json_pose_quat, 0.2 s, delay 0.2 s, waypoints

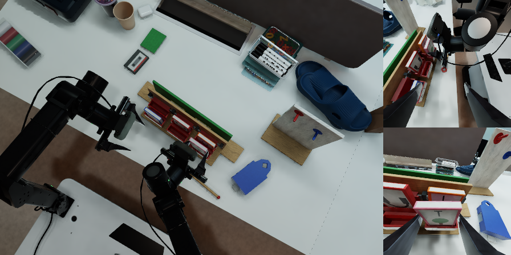R 377 -23 119, 93 -16 -33, -12 -98 14, 63. L 309 155 202, 2 -80 -60, -100 -4 2, 82. Camera 248 -73 1126, 17 10 -98, 48 -87 0
{"right": {"position": [0.377, -0.023, 0.119], "rotation": [0.093, 0.817, -0.006, 0.570], "gripper": 0.063}, "left": {"position": [0.309, 0.155, 0.202], "rotation": [0.315, 0.649, -0.615, 0.318], "gripper": 0.082}}

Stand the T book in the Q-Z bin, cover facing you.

{"right": {"position": [0.376, -0.025, 0.102], "rotation": [0.066, 0.814, -0.026, 0.576], "gripper": 0.051}, "left": {"position": [0.309, 0.155, 0.201], "rotation": [0.315, 0.649, -0.616, 0.317], "gripper": 0.083}}
